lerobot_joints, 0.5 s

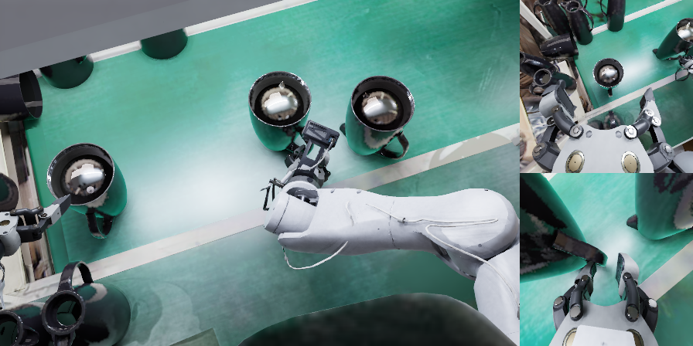R joints -11 -77 -30 -71 91 41 -64, 556 -149 55, 75 -34 -57, -52 -84 -17, 36. L joints 83 -47 -112 -125 33 -2 -72, 455 347 347, 78 -21 -58, -27 -96 -1, 121. Camera 183 36 1018, 34 -6 -94, -18 -98 0
{"right_j1.pos": -10.7, "right_j2.pos": -76.5, "right_j3.pos": -30.2, "right_j4.pos": -71.4, "right_j5.pos": 91.2, "right_j6.pos": 41.3, "right_j7.pos": -64.4, "right_grip.pos": 30, "left_j1.pos": 82.8, "left_j2.pos": -47.3, "left_j3.pos": -112.1, "left_j4.pos": -125.5, "left_j5.pos": 33.3, "left_j6.pos": -2.3, "left_j7.pos": -72.5, "left_grip.pos": 100}

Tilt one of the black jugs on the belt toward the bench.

{"right_j1.pos": -10.5, "right_j2.pos": -77.9, "right_j3.pos": -31.5, "right_j4.pos": -68.2, "right_j5.pos": 90.5, "right_j6.pos": 40.6, "right_j7.pos": -61.7, "right_grip.pos": 0, "left_j1.pos": 84.9, "left_j2.pos": -43.5, "left_j3.pos": -111.8, "left_j4.pos": -125.5, "left_j5.pos": 31.0, "left_j6.pos": -0.2, "left_j7.pos": -69.4, "left_grip.pos": 100}
